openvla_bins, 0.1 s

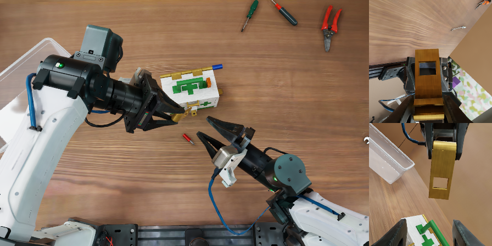R 51 13 616, -81 -57 15, 46 -76 -46, 40. L -20 -18 567, 81 23 54, 51 -73 -46, 25. Camera 786, 0 -31 -95

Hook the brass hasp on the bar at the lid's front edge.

128 128 128 128 128 128 110 128 129 130 127 129 127 48
